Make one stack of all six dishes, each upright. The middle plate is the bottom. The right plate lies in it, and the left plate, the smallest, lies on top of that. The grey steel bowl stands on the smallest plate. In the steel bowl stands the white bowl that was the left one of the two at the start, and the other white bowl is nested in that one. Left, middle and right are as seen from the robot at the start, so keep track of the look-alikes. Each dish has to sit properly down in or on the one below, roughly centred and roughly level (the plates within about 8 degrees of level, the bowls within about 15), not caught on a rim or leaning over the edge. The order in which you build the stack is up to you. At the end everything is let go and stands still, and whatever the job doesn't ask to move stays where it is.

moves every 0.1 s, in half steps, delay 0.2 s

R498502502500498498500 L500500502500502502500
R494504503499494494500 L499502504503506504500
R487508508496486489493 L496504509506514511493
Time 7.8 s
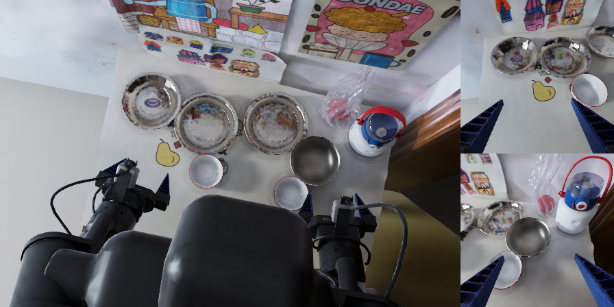C581 R563823279504556583600500494104e557745166 L456828296529561574594499465104e418746193

R482510513493480483493 L496508513507520515493
R481512518492474479490 L497510517508526519489
R477512520492472479493 L495510519508530521493
R475514521492472477489 L495510519510530521490
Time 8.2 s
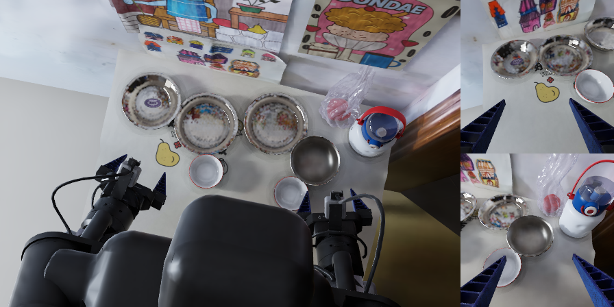C581 R561825281501559581599490506096e559747168 L455829298532560573589508455096e413746197

R473514521491470475492 L495510519510528523492
R475514519492470477489 L495512517510528523489
R477514520492472477493 L495510519510530521492
R477514518491472475490 L493512518508530521489
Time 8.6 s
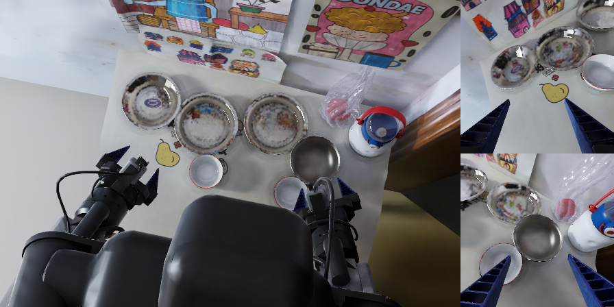C581 R556828285495564577593474528083e565750173 L453831302537560570575525438082e405747205

R475514521492470477492 L493510520510528521492
R475514521492470477489 L495510519510528521489
R477514520491472475492 L495512517508530523493
R477514518491472475489 L495510517510530523490
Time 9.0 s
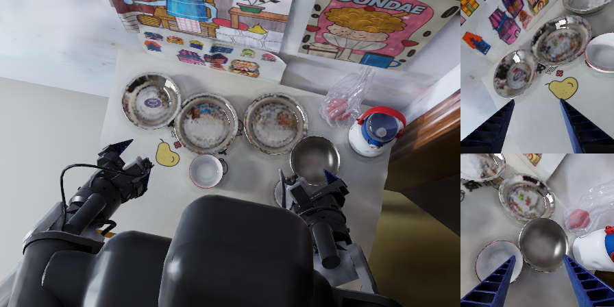C581 R551831289491570571579462548069e571753181 L452833306542562566555540427068e398746215

R477514518492470477493 L493512518510530521492
R477514520492470477490 L493512518510528521489
R477514520491472475492 L491510520510528523492
R477514518491472475489 L495510517508530523489
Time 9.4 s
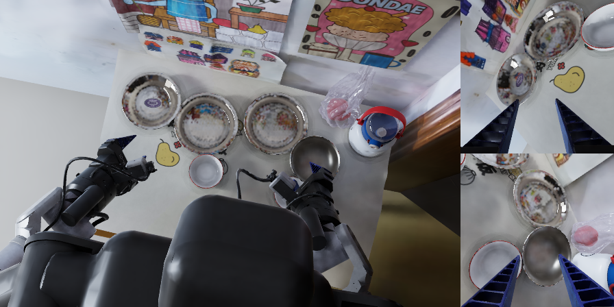C581 R547834293490576564559453566056e575757191 L450836310546564561531553421054e392744225

R475514521492472477492 L493510520510530523492
R475514521492472477489 L493512520510528521490
R475514521492472477493 L493514518508528521493
R473518519492472477491 L491516520510530523492
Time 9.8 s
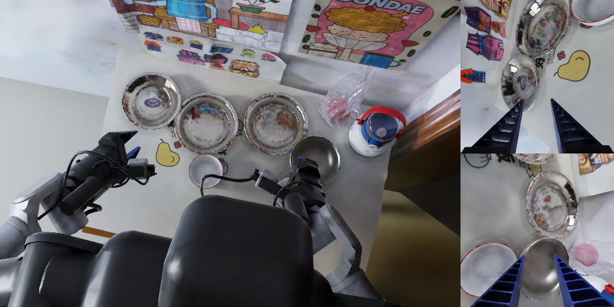C581 R543837297492582557534449579042e576759202 L449838314548568556505562421041e389742235

R475518519492474479494 L493518520510528521495
R484512513494482487500 L494514513505516513500
R490512510496488491500 L496510511503512508500
R489514508496490491500 L496512509503512508500
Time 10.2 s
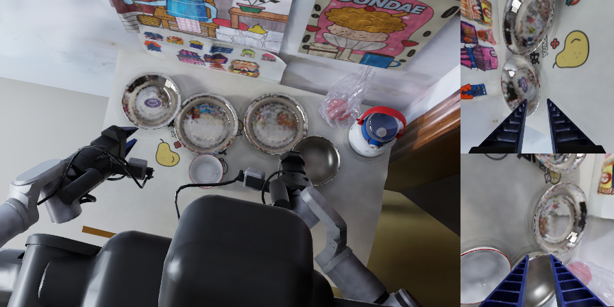C581 R538840301494586551511450586032e575761213 L448841318548571551481565427031e388741245

R487514506497490492500 L493512507503510508500
R491510506499492494500 L497508507503508508500
R493508505499494496500 L497508505501506506500
R493506505499496496500 L497506505501504504500
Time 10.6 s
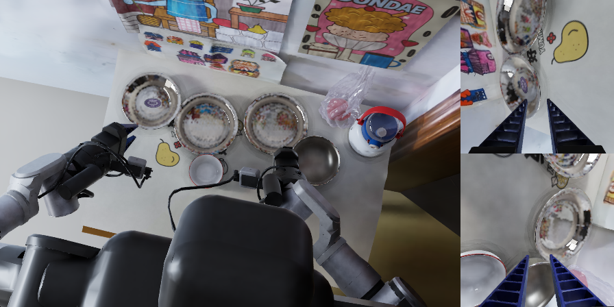C581 R537842303496587548502452588032e573761218 L447843320548572549473566430031e389741248

R492506503499496496500 L496506503503504504500
R492508503497494496500 L498506502503506504500
R494508503497494496500 L499504504
R494504503 L497502505
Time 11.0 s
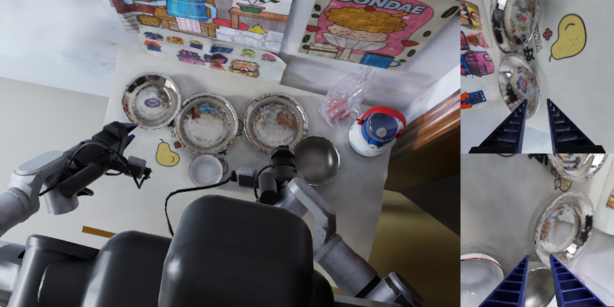C581 R535844304497588547497453588032e572762220 L447844321548573548468566432031e390741250

R496502501 L498502500
hold
hold
hold
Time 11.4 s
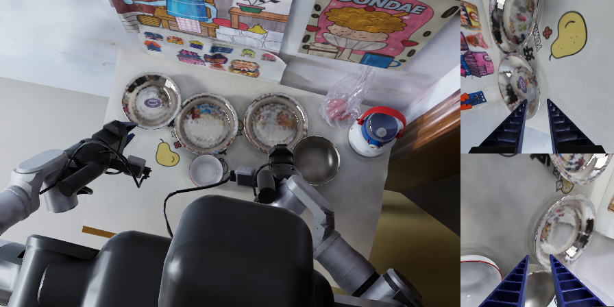C581 R535844304497588547495453588032e572762221 L446845321548573548467566432031e390741251

R498510502
R497518507
R496526513
R497534519
R499530514500500500491
R502522510500500500491
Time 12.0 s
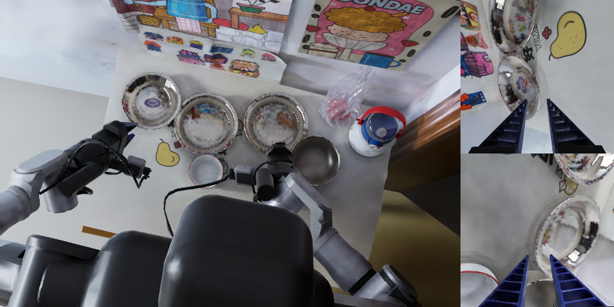C581 R534849306497588547495453588032e570762223 L446845321548573548467566432031e390741251

R501512506500500500472
R501504504500502500476
R496502503502502500490
R498502500500500500492e508496511
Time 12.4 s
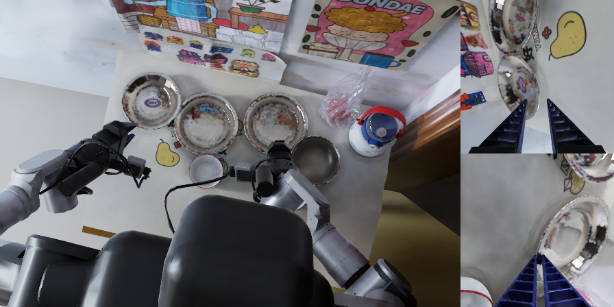C581 R535853308497588547495453588010e568762226 L446845321548573548467566432031e390741251

R498502500498500500492e511494516
R499502504500498498492
R496500511
R493498518
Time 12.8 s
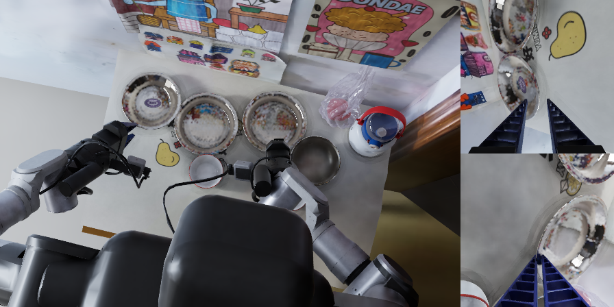C581 R534853309498588547495453588009e568762228 L446845321548573548467566432031e390741251

R493480516
R494466511
R486442511
R479424508
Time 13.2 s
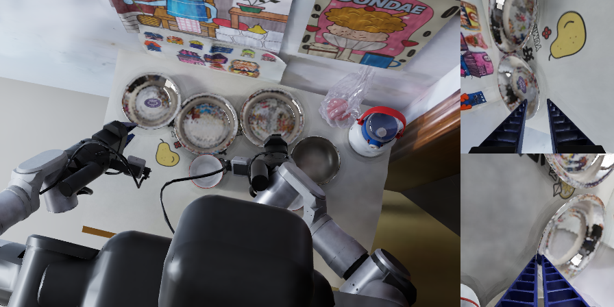C581 R533850311498589546495453588009e568761230 L446845321548573548467566432031e390741251

R475434509e512492512
R481454508e509494515
R492478503
R496494501
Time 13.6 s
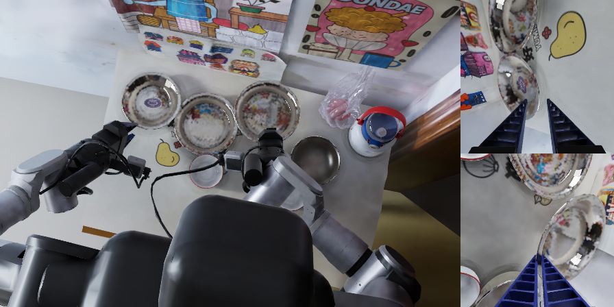C581 R529838312498588547495453588008e569761231 L446845321548573548467566432031e390741251

hold
hold
R494500499500498500492
R486502499500494500492
R461504499502484502492
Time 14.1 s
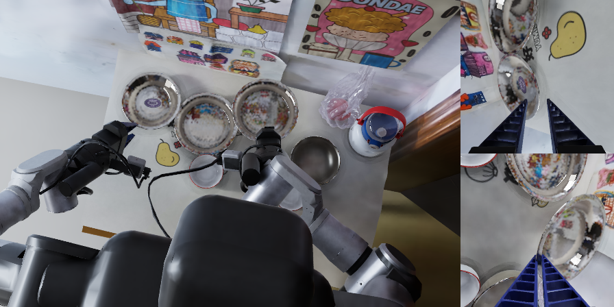C581 R528836312497588547494453588008e570760232 L446845321548573548467566432031e390741251

R440506497504476501492
R430510495504472499492
R428510497504472499492
R451506499502480502492
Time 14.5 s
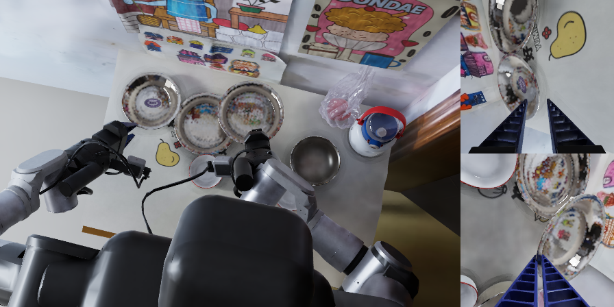C581 R519838312491588547483452586008e568760233 L446845321548573548467566432031e390741251

R451508501502480502492e495490529
R439512501504474499492e489488539
R455508500504480497492
R465518498502486500492
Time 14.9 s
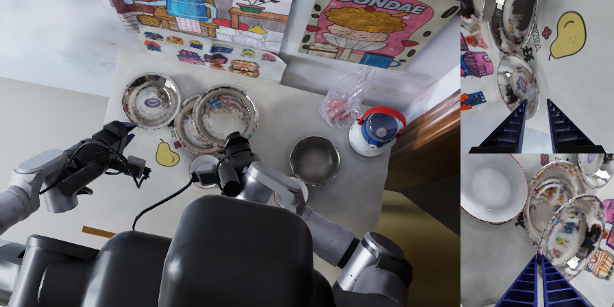C581 R507840311483587547469450581008e565760237 L446845321548573548467566432031e390741251

R464532501502484500492
R476534500502488500492e486492523
R490530502e492492522
R500520502
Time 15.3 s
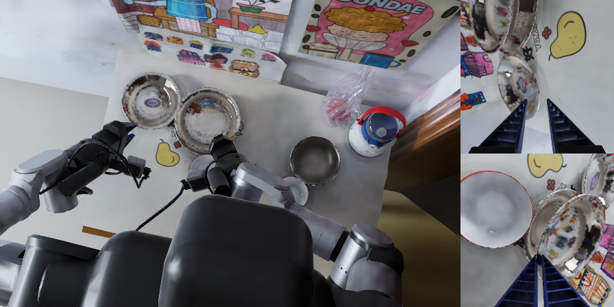C581 R499844311478586546460449576008e562759241 L446845321548573548467566432031e390741251

R498508500
R496502501500498500514
R498500500500498500505
R496500501 L503508506
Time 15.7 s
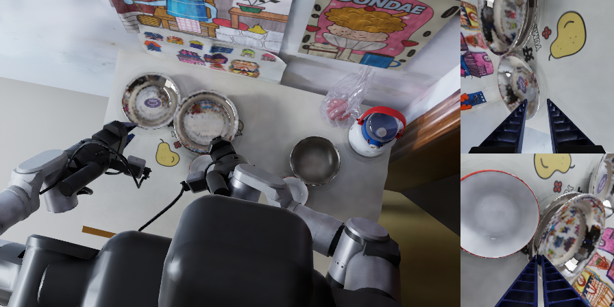C581 R499848311478586546458449575009e561758243 L446845321548573548467566432031e390741251

L506514511
R503496493500500502512 L510524519
R506490487500500502512e521494502 L511532524
R527480471498504500495e542492496 L510528521500500502492
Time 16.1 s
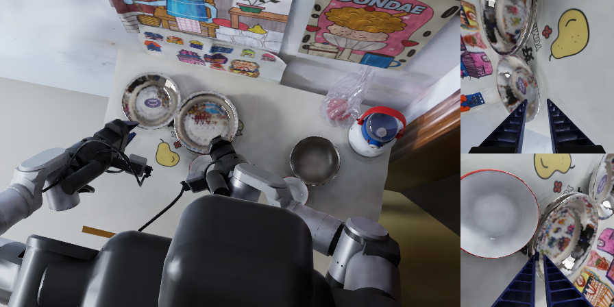C581 R498847311477586546458448575018e563758243 L448848323548573548467566433031e393743253

R540470462496504501490 L505522517500500502492
R552476462492506503500 L503512508500500500473
R557482465491510506500 L500504502500500500476
R562482472491512504500 L500502500500500500490
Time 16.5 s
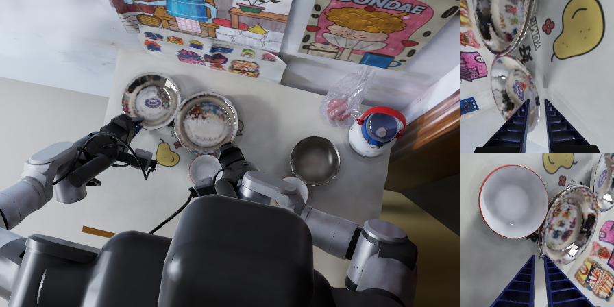C581 R506843304477587544461451578015e572756241 L449852327548573548466566433010e397747256

R562486472489512504506 L500502500500500500494
R563488478491512506506 L500502500498500500494
R567488477491512504500 L500502500498500500494
R544492484492508503500
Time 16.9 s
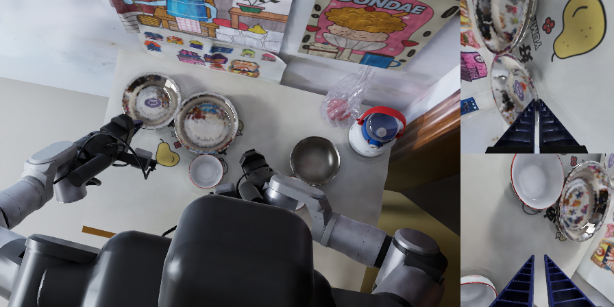C581 R518841299478589540468455584018e582753238 L449852327548573548466566433008e397747256

R544492486492510503500 L498502498
R555490480491512506500 L496502499
R569490479491512504500 L494502501
R544492486492508503500 L492500501
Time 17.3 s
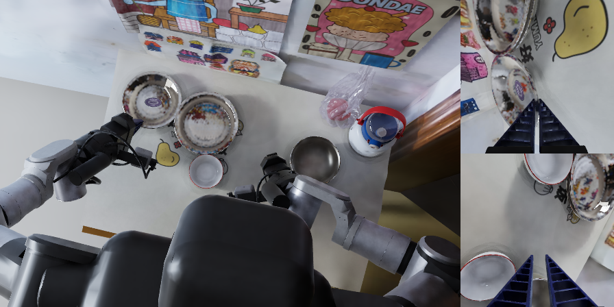C581 R531839294479591534477461589020e591748234 L449852327548574548466566433007e397746257

R544494486492508503508 L490494502
R555492480491512506508e534474473 L486488503
R567494479491512504500e535470471 L488488502
R542496486494508503500 L492492501
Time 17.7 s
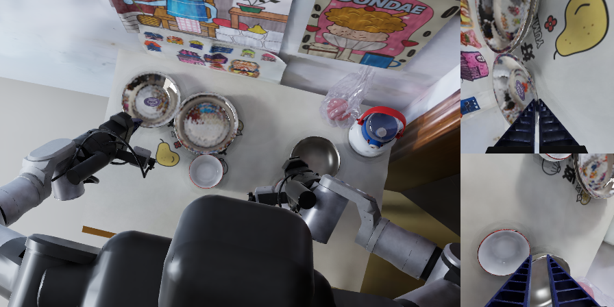C581 R542838290479593529485467593027e599742231 L448850328548574548466566433007e396745257

R535502491496506503500 L506478497
R532506488494506503500 L511466494
R539508489496506501500 L515466493
R529506491496506501500 L511474494
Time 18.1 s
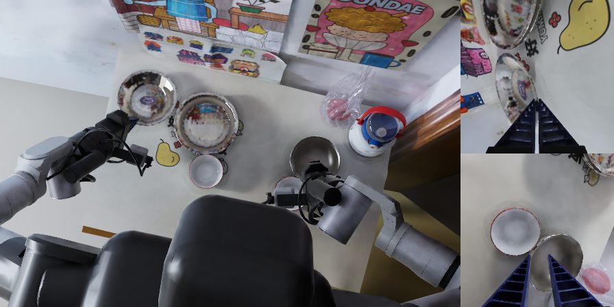C581 R549838287478594527490471595027e603739227 L447847328547574548465565433007e394742258

R525506491 L509480494
R514502499 L505490495
R510504498 L506492497
R508504499498502502500 L504490497
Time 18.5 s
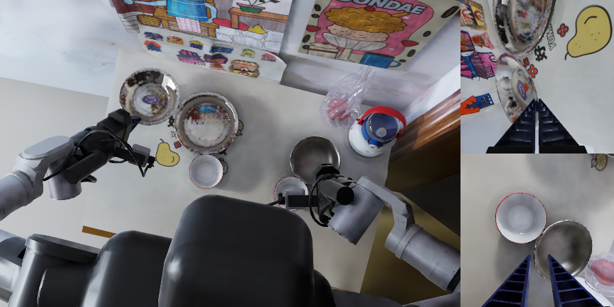C581 R555839285478594525493473596027e605736226 L449842327548574548465566433006e391739258

R510506498 L505490495
R510504500 L505492495
R506502501 L506492497
R508504499 L504490497
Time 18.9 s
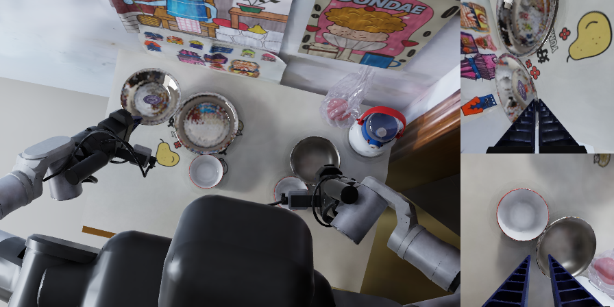C581 R556840285478594524494474596027e605736226 L451840327548574548465566433006e390738257

R508504497 L504490497
R506504497 L502494498
R502502498
hold
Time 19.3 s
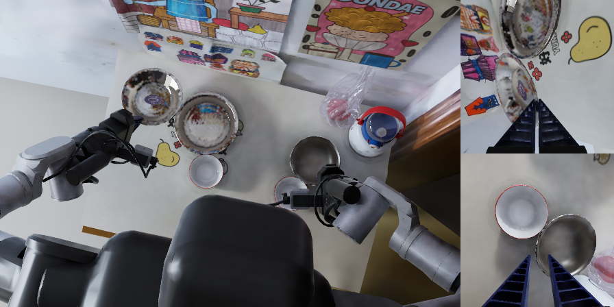C581 R557840285478594525494474596027e606736225 L451839326548574548465566433006e389737257

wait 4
L510500498
L519498492
L545494481504502499495
L562494474
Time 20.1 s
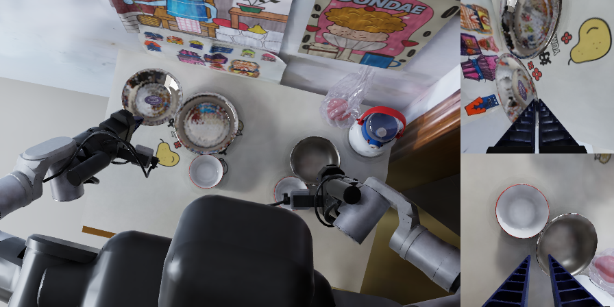C581 R557840285478594524494474596027e606736225 L452838326547574548466565432006e389738257

L553494478
L547492481504502499495
L558494475504504499495
L571494468
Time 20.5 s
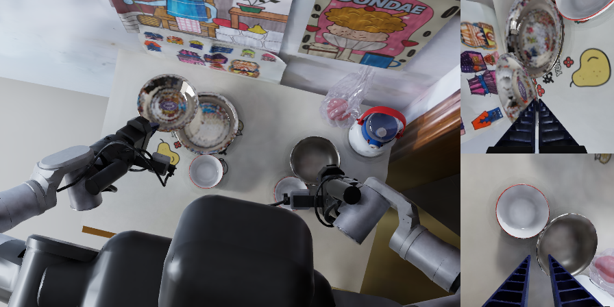C581 R557840285478594524494474596027e606736225 L462837322547573549466567434006e392742254

L566500472504504499495
L569504469504504499495
L553506476
L539522483502502500495
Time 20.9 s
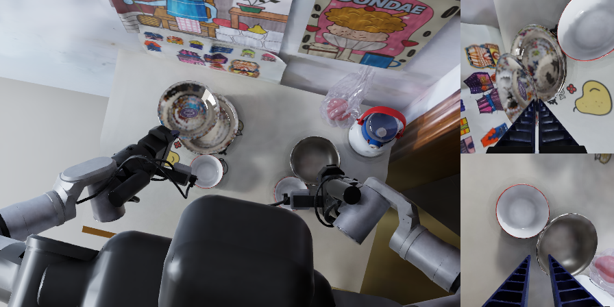C581 R557840285478594524494474596027e606736225 L475837316549572550465568436006e396748250

L534540484504504499495
R500508502 L518546488
R500516502 L500544500
R497528505 L496528503
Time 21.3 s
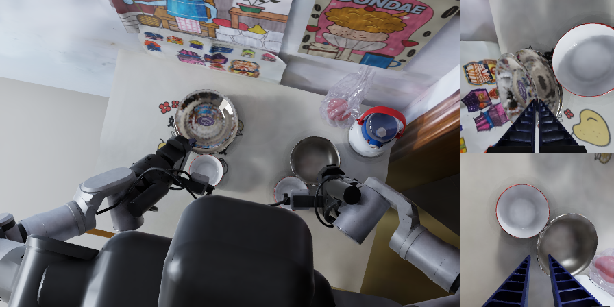C581 R557841285478594524494474596027e605736225 L484842313551570550465570438006e403754247

R498534509 L500512498
R499528508500502500495 L502504500500500500514
R499520508500502500495 L500504500500500500508
R497512507500500500474e497500515
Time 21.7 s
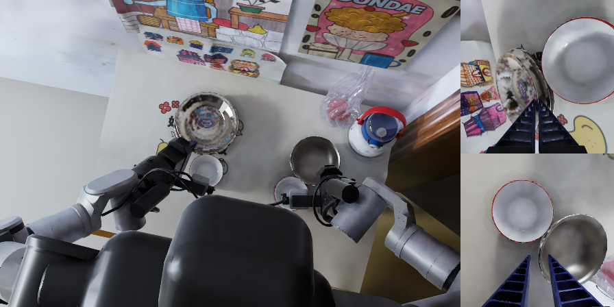C581 R557846285478594524494474596027e603739226 L484847313550570550465570438008e406756246

R499504504500500500476e501496514 L497506496
R501500504500500500491 L494498487498500502513
R503500504500500500495 L488490478498500502513
R505500505500500498495 L476482458494498501496
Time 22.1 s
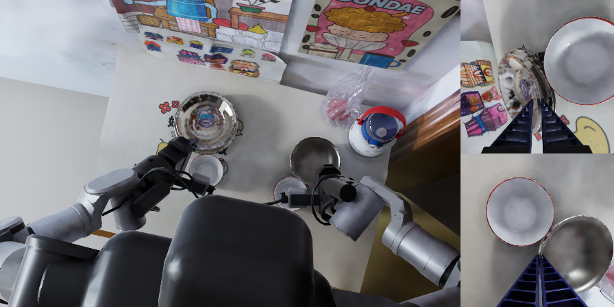C581 R557848286477594524495474596006e602739228 L484846313550570551465570438016e406756245

R508500509502500498495 L467476443490498500492
R508498509 L474474450491498498500
R508494513 L475472454486496499505
R511490514 L467468451480494500505
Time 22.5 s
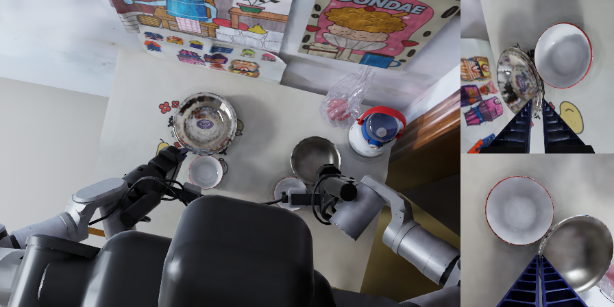C581 R557848286478594524494474596006e603739229 L478842305549573548465567434017e399751242

R511488516 L467464451479494498500
R508490513e507486515 L483476464487496496500
R495466515e511478516 L474466456482494499500
R483442515 L456448437471490499500
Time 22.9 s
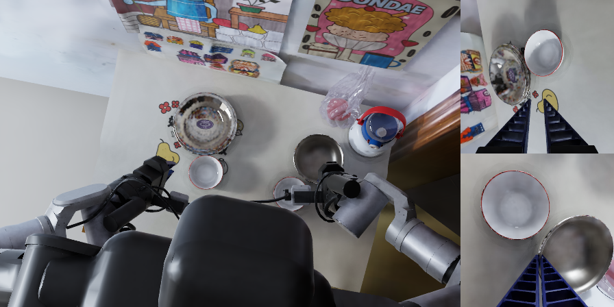C581 R559847288478595524495474596006e603737229 L471837296547578541469558424021e389742242

R475444519 L466454449477494498505
R477456518 L482468469487496498505
R486476511 L494484487
R496490509 L501494496
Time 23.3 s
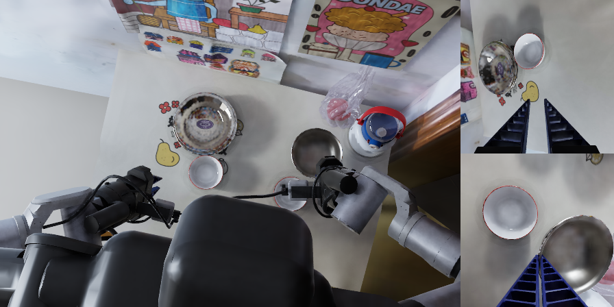C581 R555837290478595524494475597006e606734232 L463828285545584530475544414025e382732244

R503498506
R503498508
R501498508
R501496506
R501496506
R501496506
R501498506
R501498506
R501498506
R501498506
R501498506
R492496510
R480496512
R454496517
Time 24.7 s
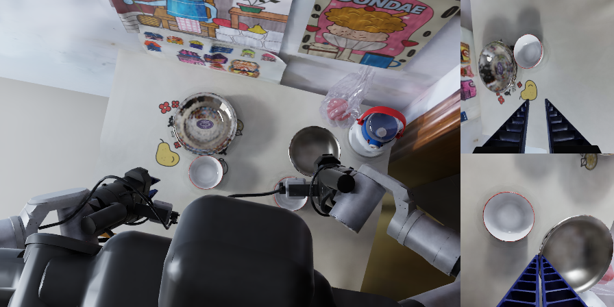C581 R554836290478595524494474596006e605734233 L463827285546584529475544414026e381730244

R437498522498498502495
R450498517
R456498516
R444500518500498498495
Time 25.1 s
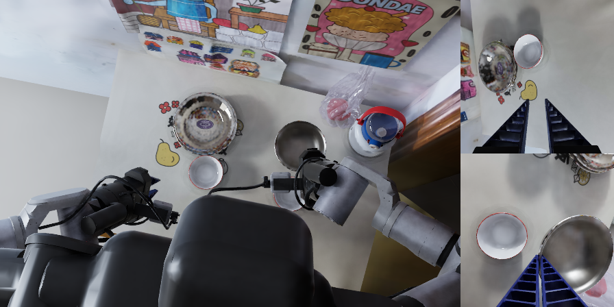C581 R544835294477594524494474596006e600738238 L463827285546584529475544414026e381730244

R429496521
R435498520
R433498521500496500495
R435498520
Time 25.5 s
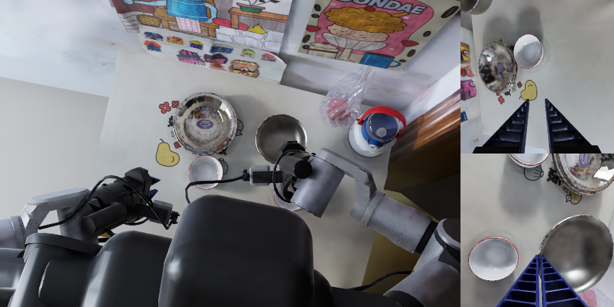C581 R534835298477595524493474596006e593742243 L463827285546584529475544414026e381730244

R437498522
R435498522498498500495
R435498520
R437498520500496498495
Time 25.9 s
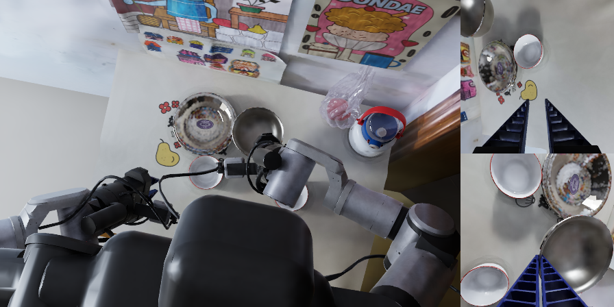C581 R520835302477595523492475596006e583746250 L463827285546584529475544414026e381730244

R435500520
R435498522e439512520
R437504522500498500495e436508518
R435508522
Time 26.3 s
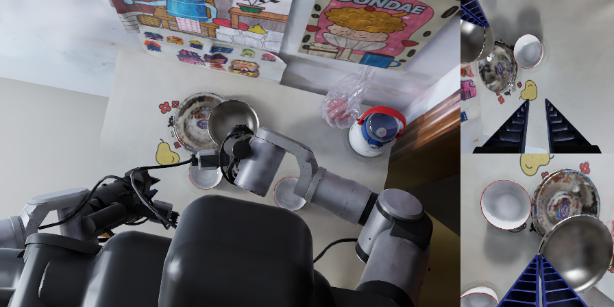C581 R506834307477595522490475596006e571747256 L463827285546584529475544414026e381730244

R449506520
R460522514500496500495
R466538512
R482542503
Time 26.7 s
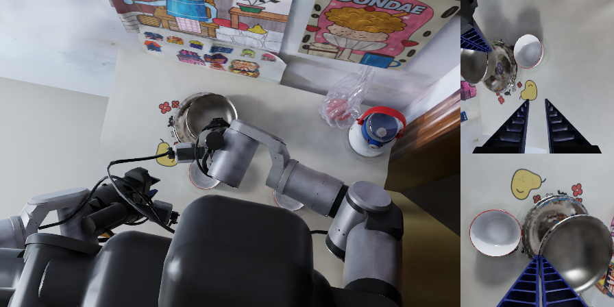C581 R494836311476595522489475596006e559749259 L463827285546584529475544414026e381730244

R496538501
R504526497e489494506
R499512494e496492511
R500504502500498498514
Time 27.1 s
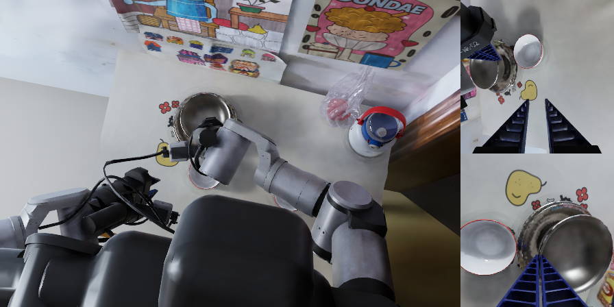C581 R490843312476595521489475596006e552749259 L463827285546584529475544414026e381730244

R502504502500500498513
R498502500500500500509
R498502498
R497492494500498500509
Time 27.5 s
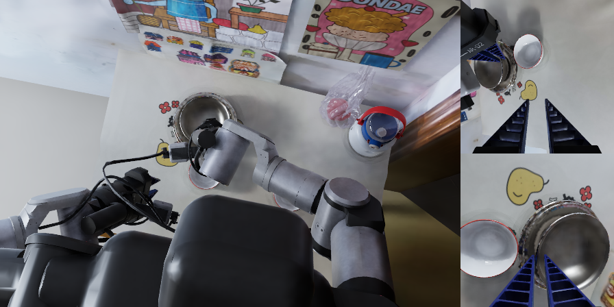C581 R491845312476595521488475596016e552748261 L463827285546584529475544414026e381730244

R497482492500498500508
R513470481500502502496e544490506
R525462471501506506494e567492500
R537472459504508509500
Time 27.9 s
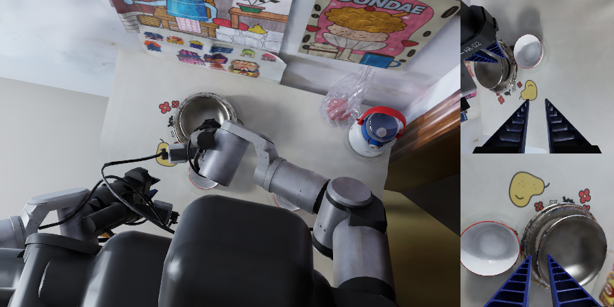C581 R491842311476595521489475596023e554748260 L463827285546584529475544414026e381730244

R541484448502512512500
R543494447500512510500
R542496452502512512500
R546500451503514514500
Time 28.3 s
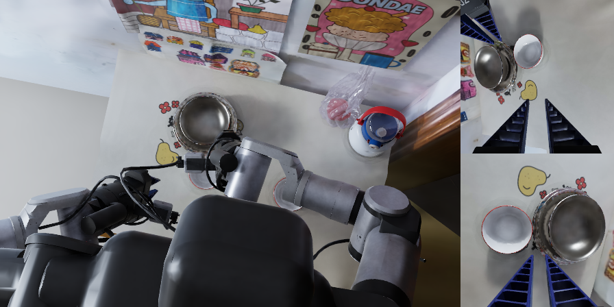C581 R499837304472592526499473596019e570748255 L463827285546584529475544414026e381730244

R549502446503516514500
R532502462502510510500
R532502462500510510504 L504504499
R543498459503514514500 L510506498498500502500
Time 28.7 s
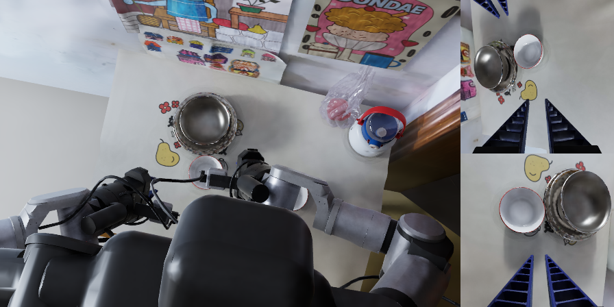C581 R509837295467589531511471595019e584749243 L463827285546584529475544414026e381730244

R555504447503516514500 L510508498496498503500
R534502461500512510500 L508506499
R534504461500512510500 L520512496497498505500
R544502461505514513500 L531520494494494509500
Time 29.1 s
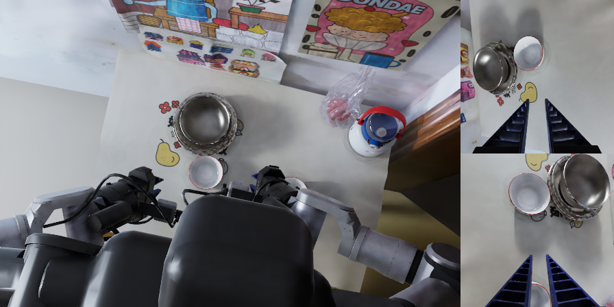C581 R518837287463585536523470593022e593748230 L465828285545585529476543413026e383733245

R557510447500516512500 L542520494494494509500
R532504466499510508500 L526514495495498507500
R531512468501508506500 L535520493493496507500
R533514469502510510500 L544532496492492512500
